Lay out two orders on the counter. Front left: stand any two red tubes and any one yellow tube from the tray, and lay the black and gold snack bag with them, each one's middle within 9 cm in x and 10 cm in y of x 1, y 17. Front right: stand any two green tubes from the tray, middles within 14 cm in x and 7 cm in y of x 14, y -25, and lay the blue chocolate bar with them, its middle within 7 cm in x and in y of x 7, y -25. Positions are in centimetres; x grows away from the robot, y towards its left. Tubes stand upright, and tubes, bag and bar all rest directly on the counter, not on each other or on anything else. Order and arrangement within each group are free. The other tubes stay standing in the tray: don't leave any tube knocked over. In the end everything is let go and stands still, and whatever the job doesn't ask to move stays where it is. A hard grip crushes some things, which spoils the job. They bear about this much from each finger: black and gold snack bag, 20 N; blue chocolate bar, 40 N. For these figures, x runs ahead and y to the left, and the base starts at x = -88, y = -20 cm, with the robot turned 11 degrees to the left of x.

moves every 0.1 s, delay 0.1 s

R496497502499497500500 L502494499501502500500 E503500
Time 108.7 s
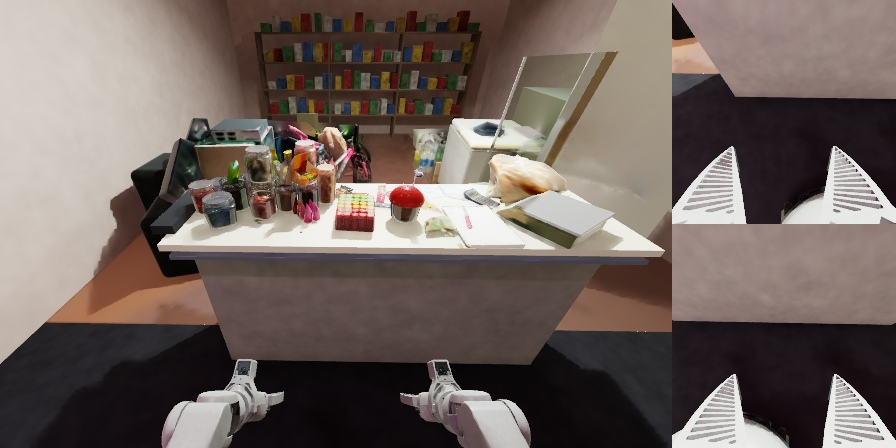C533 R568718350502587549600498500119e557610233 L449716350498586550600501502119e441610230 E500533

R492494504497495501500 L503489498501503500500
R485487510495489501493 L507480494502507500492
R479481515493485501493 L509474492502509500492
R476475520491481501489 L509467489503511500488
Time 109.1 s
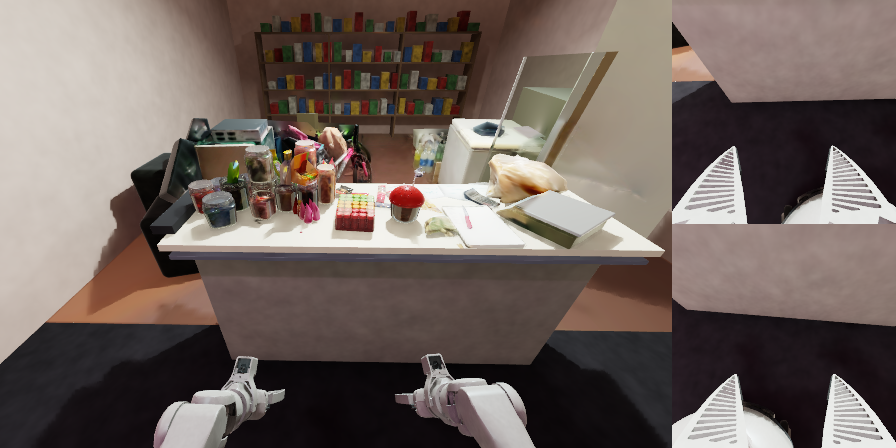C533 R562716350495590543599500512114e561611238 L452709350502585553600501495113e438608227 E500533

R474472523490479501493 L511463488503513500493
R476471524490479499490 L513460486503514500488
R478471525490479498493 L514457486504515499492
R477469527490478497489 L515456486504515499487
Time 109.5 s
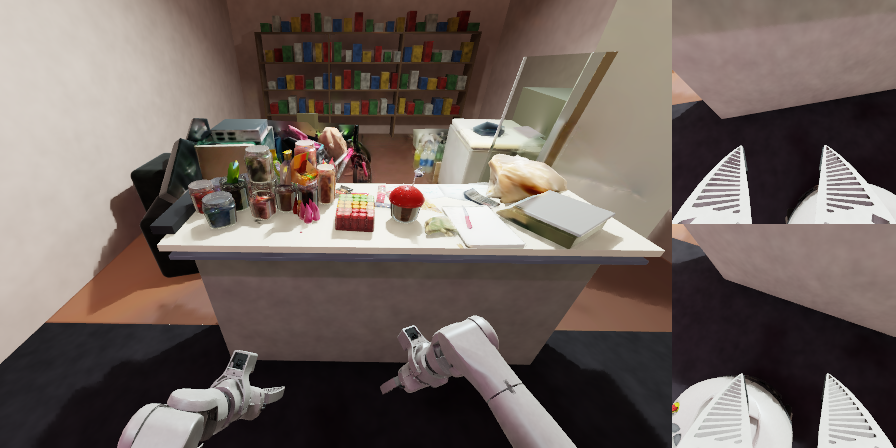C533 R547708355482595525591506541100e572609259 L457693346512582556597501477096e428604220 E500533

R486468530491479494493 L512456486503515499492
R488463533490477492489e518442597 L513456487503515499488
R494453545492477491492e498434594 L513456487504515499492
R488444550496479493487e482434578 L514457487504515498487
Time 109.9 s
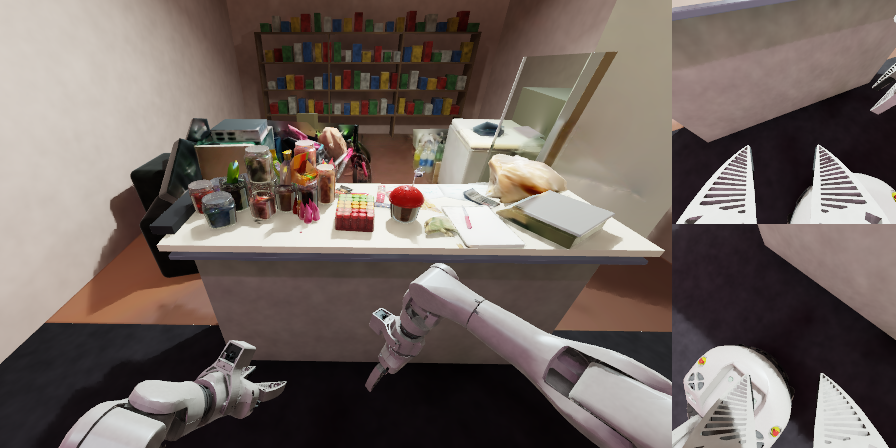C533 R535701356482598502573512567085e581595288 L463675342526578557591501458079e416596216 E500533

R478439549499480495492 L515456487504515498492
R478437540500481496487 L516455488504515498488
R483434538502481495491 L517455488503516497492
R493429533506485496486 L516455489503516497487
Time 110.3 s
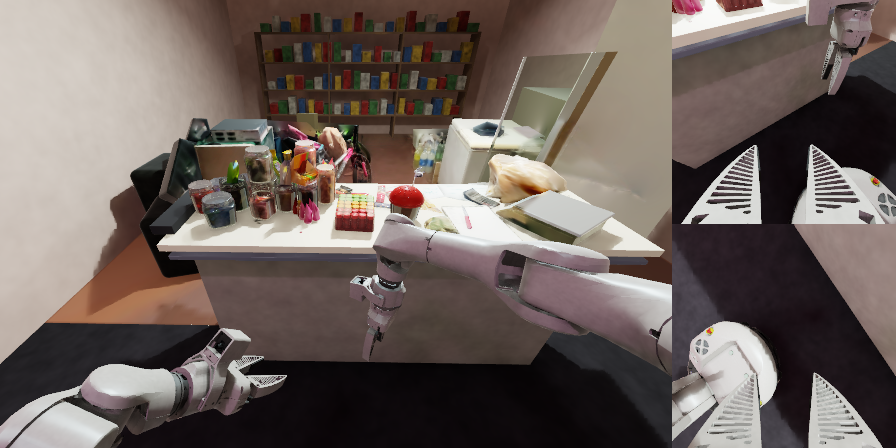C533 R529681367492599492552512585067e574573310 L469657337540574554580500440062e406588214 E500533

R500425529508488498491 L515455489504515498491
R515426520509492499488 L516456489503514497488
R522426519511495500493 L516458489503514497493
R523433516511497501491 L513463492503512497491
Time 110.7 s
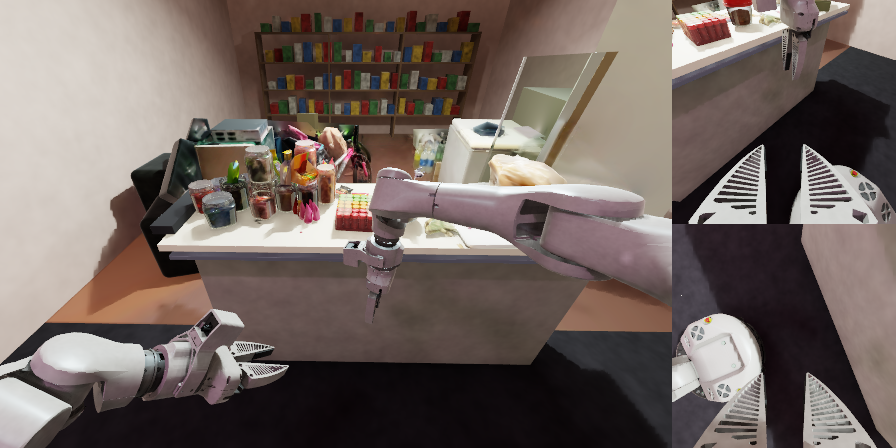C533 R529654376495600500538502593049e580557317 L476639332554570547566500425045e399581215 E500533

R521441513509498501494 L512467493502511498495
R516456511507498501494 L509475495502508498495
R512469510505499500500 L506482498502506499500
R506485504 L504490499501503499500
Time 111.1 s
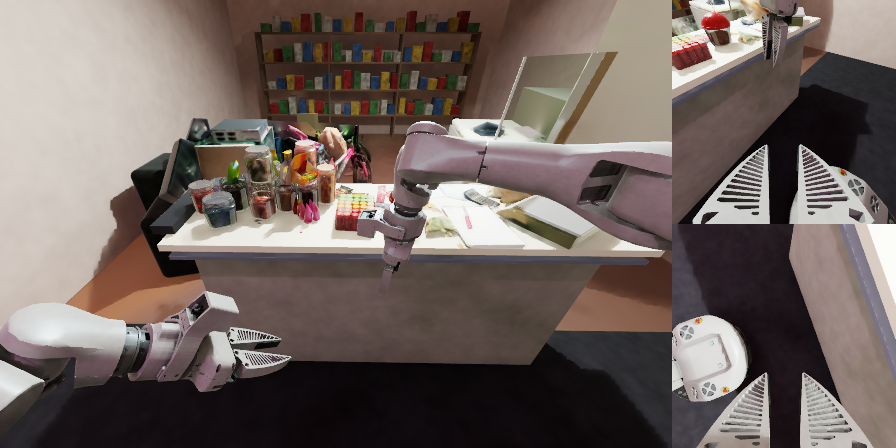C533 R536634380493599511534492594040e593546317 L480627329562567541556500417036e396577218 E500533

R502494500 L501495501
R501499498 L501498500
L501498500
hold
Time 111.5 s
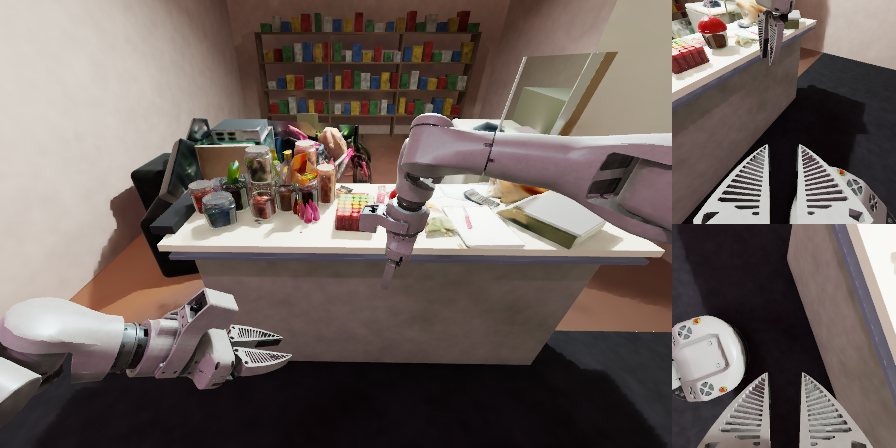C533 R536631381493599512534491594040e594544318 L480626329562567541555500416036e395577219 E500533

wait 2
B505499501
B510497502
B514496502
B518495502
B521494502
B521494502
B522493502
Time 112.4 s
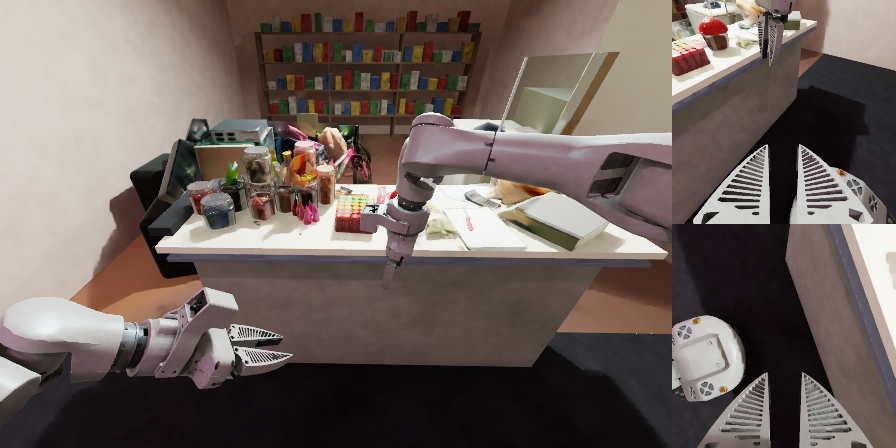C534 R532631379493599512536491593040e589543314 L475625328563566540553500415036e388576219 E500533

B522493502
B522493502
B522493502
B522493502
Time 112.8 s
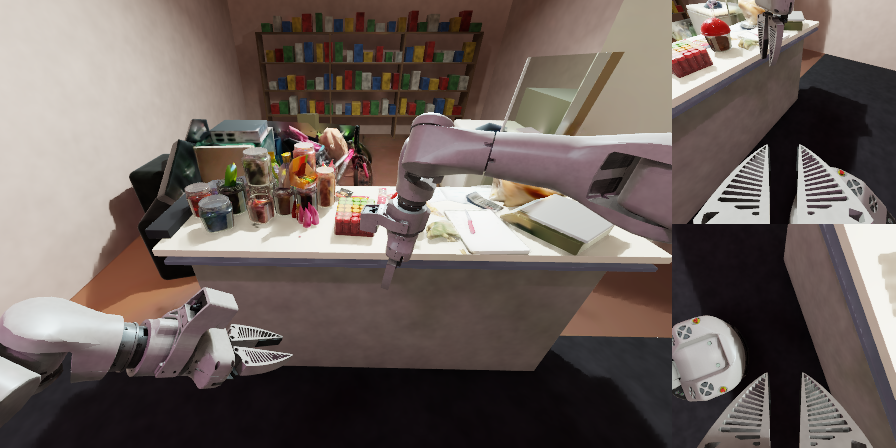C533 R534630380493599512535491593040e592543316 L477624328563566541554500416036e392576218 E500533

B522493502
B522493502
B522493502
B522493502
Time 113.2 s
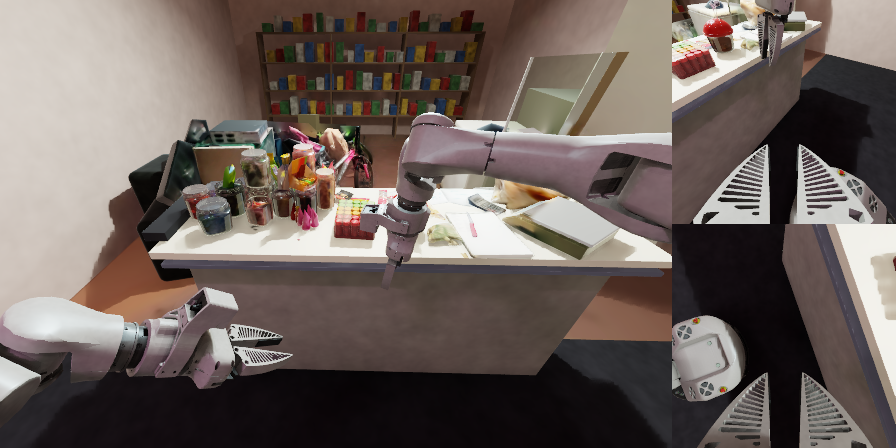C533 R534630380493599512535491593040e592543316 L478625329563566540554500416036e392576219 E500533

B522494502
B521494503
B521494503
B521493502
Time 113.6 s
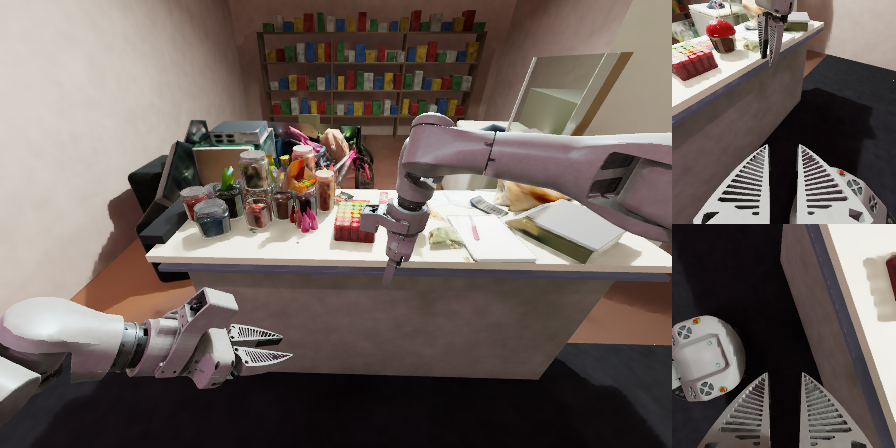C533 R534630381493599512534491593040e591542317 L477624329563566541554500416036e392575218 E500533

B521493502
B522493502
B522493502
B522493502
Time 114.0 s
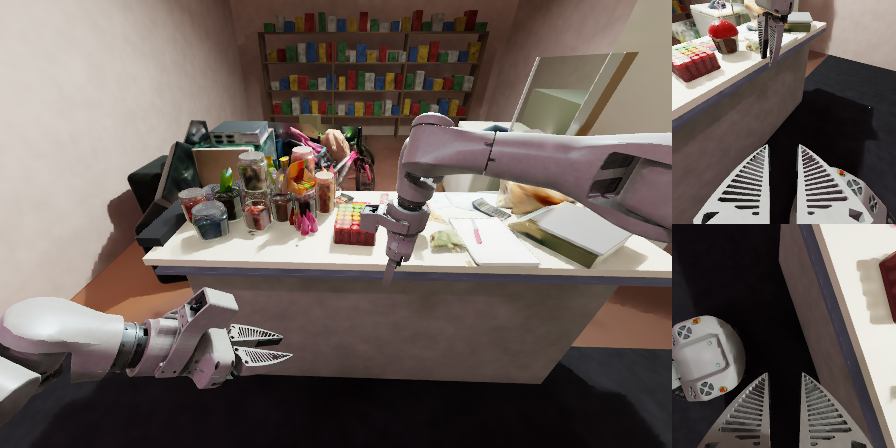C533 R533630378493599512536491593040e590543314 L476625327563566540553500415036e389576218 E500533

B522493502
B522493503
B522493503
B522493502
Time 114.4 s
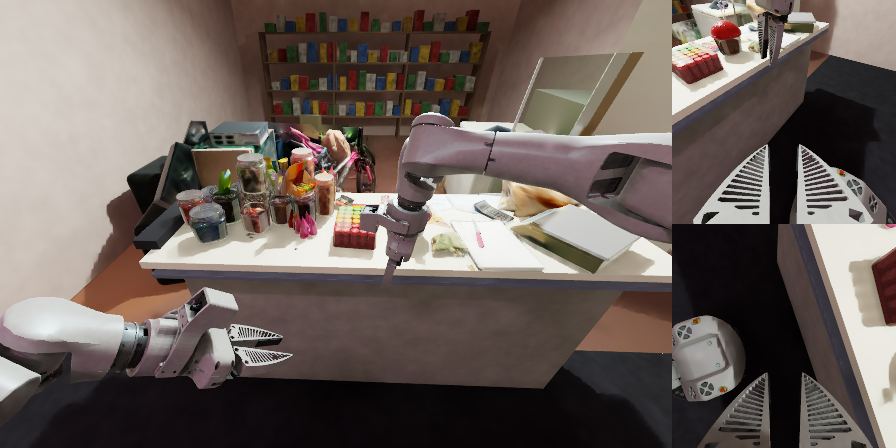C533 R533630381493599512535491593040e590542317 L476624329563566541554500416036e391575219 E500533

B522493502
B522493502
B521493502
B521493502
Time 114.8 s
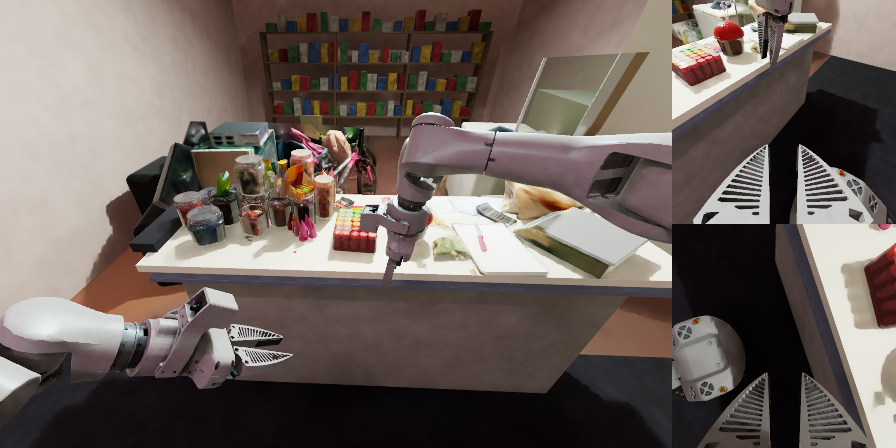C533 R532629380493599512535491593040e590541316 L476623329563566540554500416036e390574218 E500533

B521493502
B522494502
B522494502
B522494502
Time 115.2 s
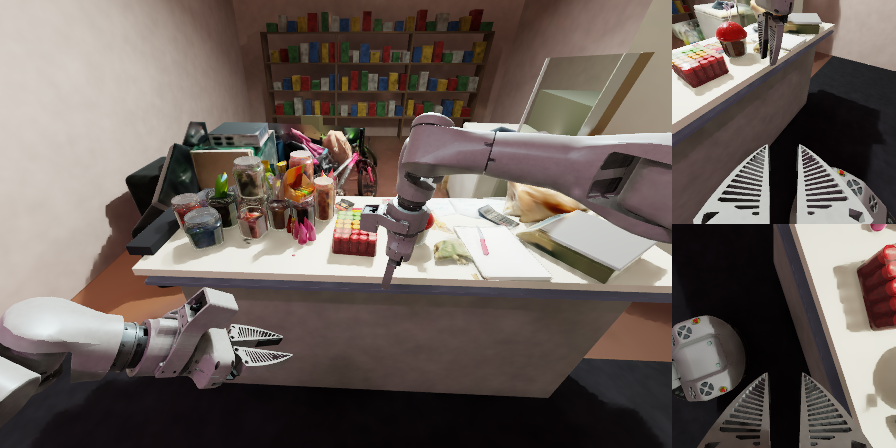C534 R532632378493599512536491593040e590544314 L475626327563566540553500415036e389577218 E500533

B522493503
B522493503
B522493502
B522493502
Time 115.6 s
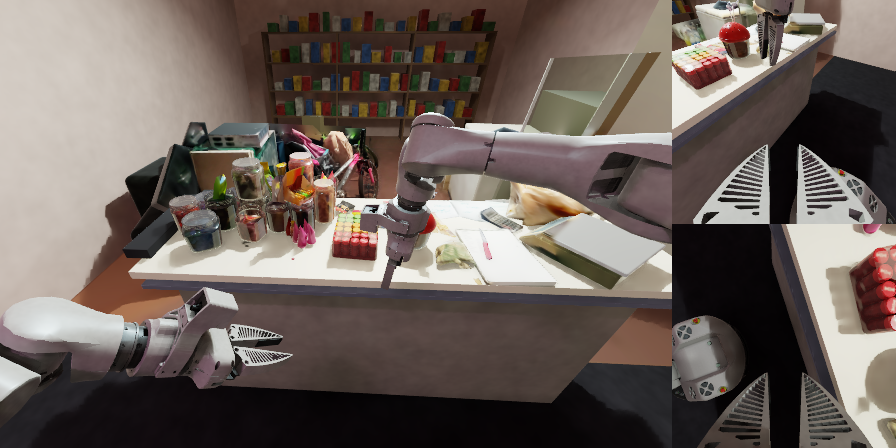C533 R533631380493599512534491594040e591544317 L477625328563566541555500416036e392577217 E500533

B522493502
B521493502
B521493502
B521493502
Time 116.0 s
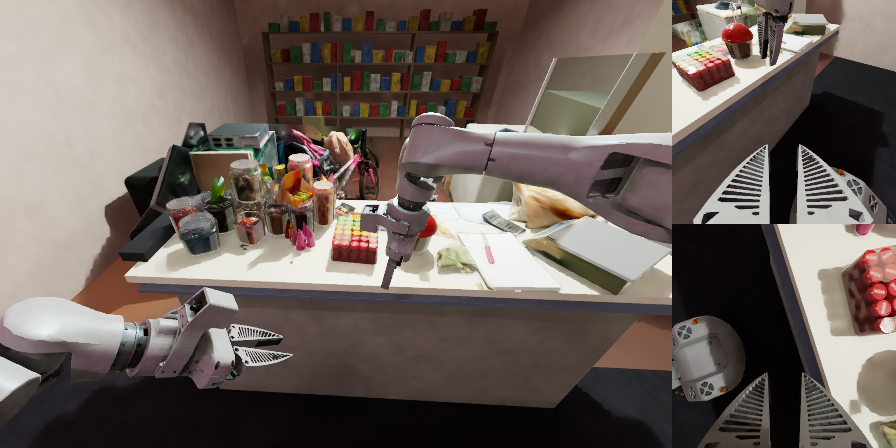C533 R532628380493599512534491594040e590540317 L476622328562566541555500416036e391573217 E500533

B522493502
B522493503
B522493503
B522493502
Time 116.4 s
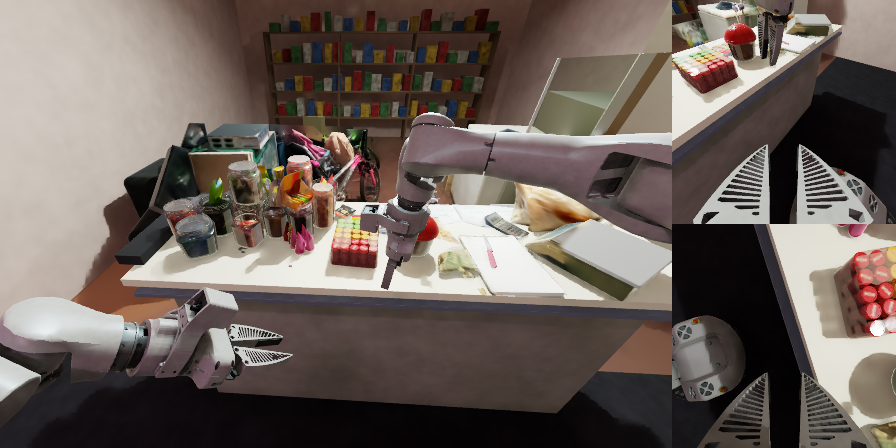C533 R534630380493599512535491593040e592543315 L478625328563566540554500416036e392576218 E500533

B522493502
B522493502
B522493502
B521493502
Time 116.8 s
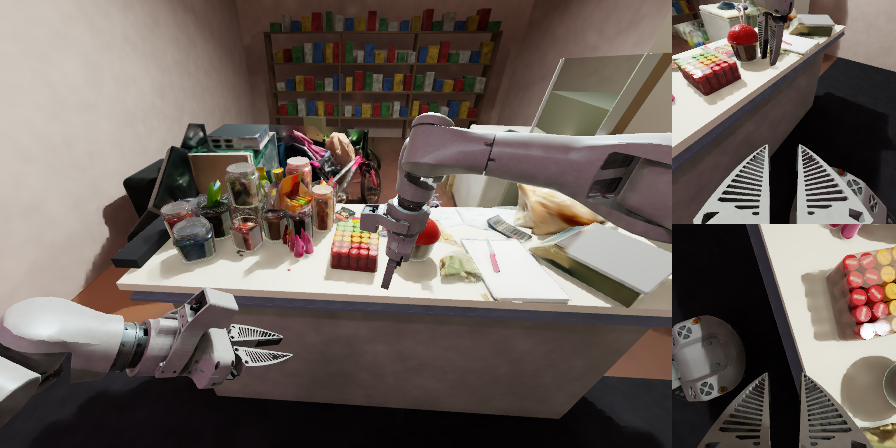C533 R531630379493599512535491593040e589542315 L475624327563566541554500416036e389575217 E500533

B521493502
B521493503
B521493503
B522494502
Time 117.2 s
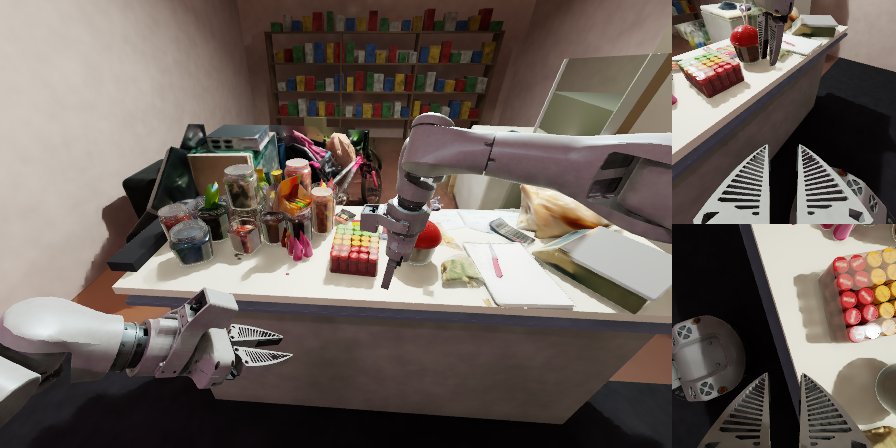C533 R532628378493599512535491593040e590541314 L476622327563566540554500416036e390574217 E500533

B522494502
B522493502
B522493502
B522493502
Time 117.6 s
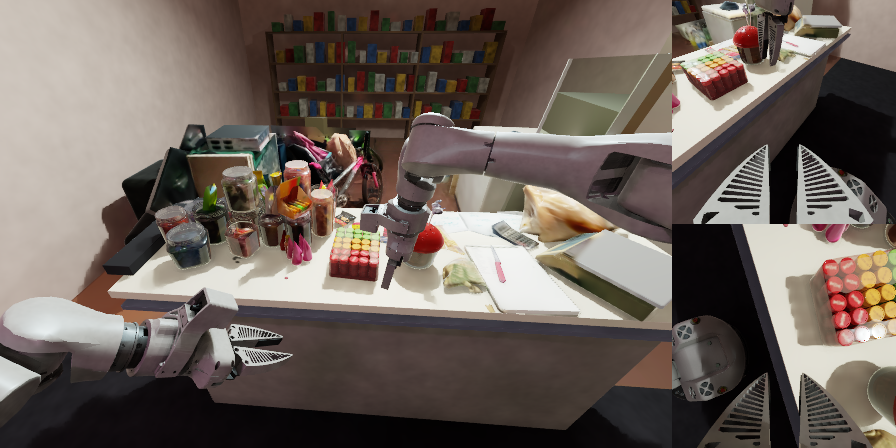C533 R532629381493599512535491593040e590542317 L475624329563566540554500416036e390575219 E500533

B522493502
B522493502
B521493502
B521493502
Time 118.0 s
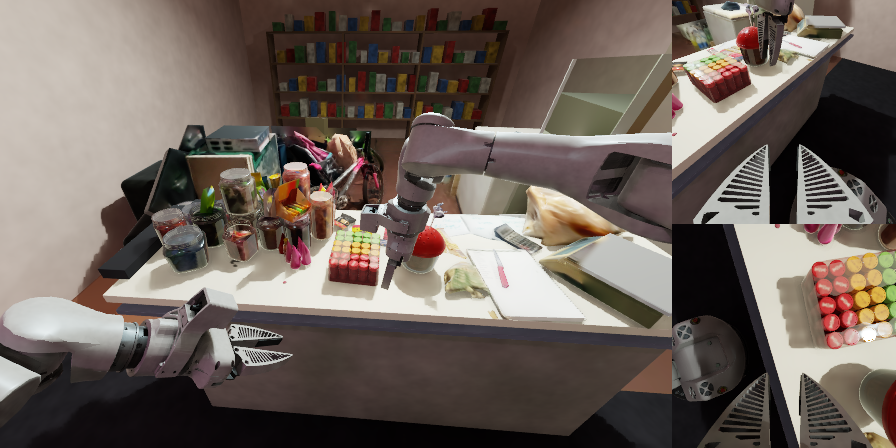C533 R533631378493599512535491593040e590543314 L476625326563566541554500416036e391576216 E500533

B521493502
B521493502
B522493503
B522493503
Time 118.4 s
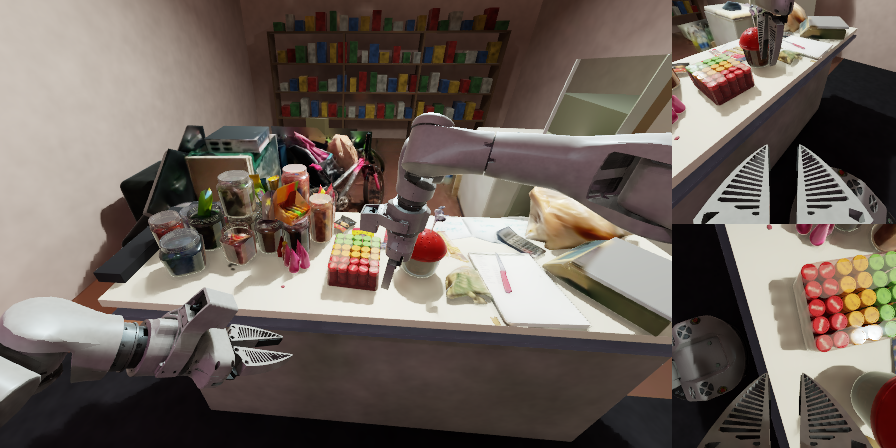C533 R531630381493599512535491593040e589542317 L474624330563566540554500416036e389575220 E500533

B522493502
B522493502
B522493502
B522493502
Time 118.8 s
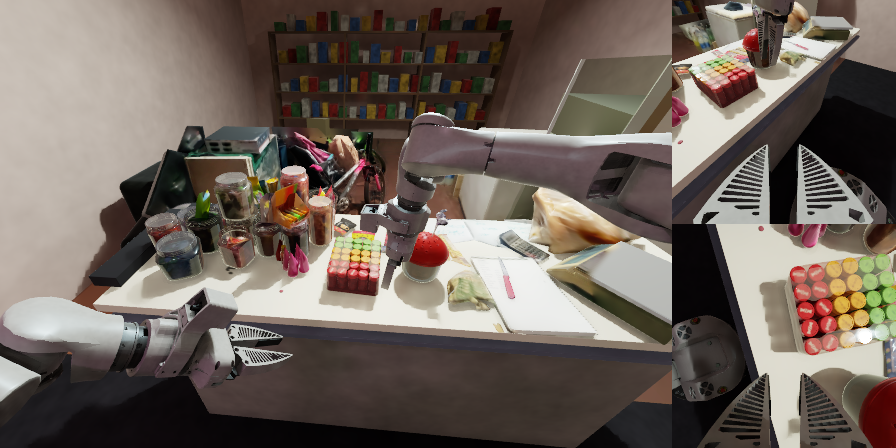C533 R532630378493599512535491593040e590542314 L475624326563566541554500416036e390575216 E500533

B522493502
B522493502
B521493502
B521493503
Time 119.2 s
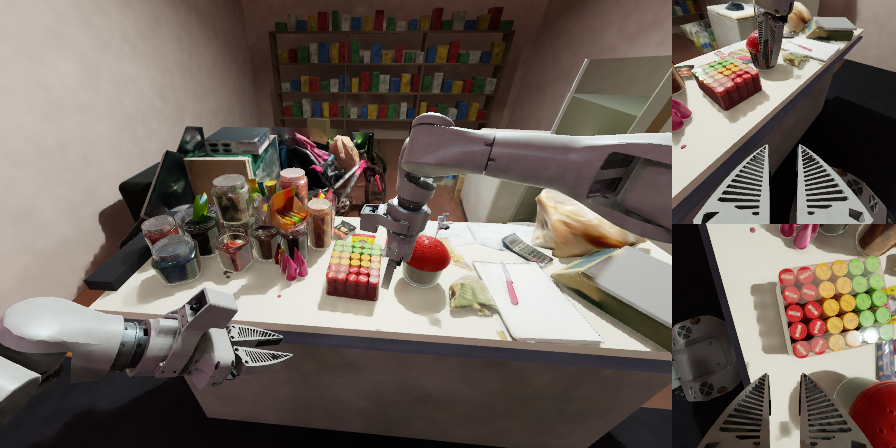C533 R535629377493599512535491593040e592541313 L478623326563566540553500415036e391574217 E500533

B521493503
B521493502
B522493502
B522493502
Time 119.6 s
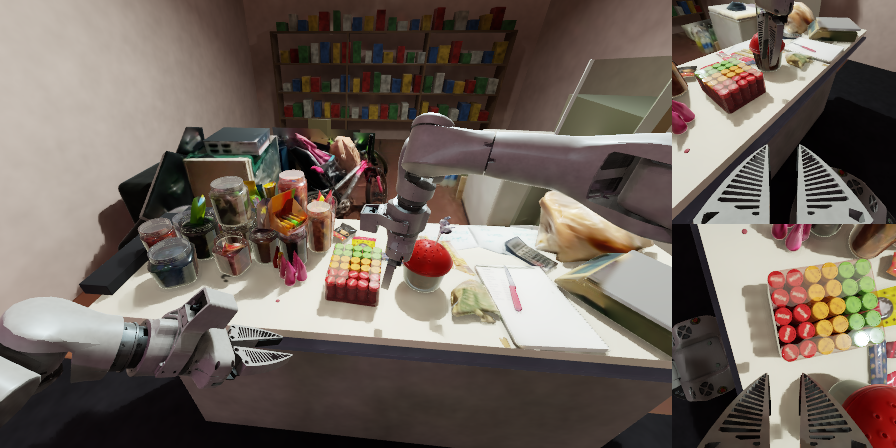C533 R533629379493599512535491593040e590542315 L476623327563566540554500416036e390575218 E500533

B522494502
B522494502
B522493502
B521493502
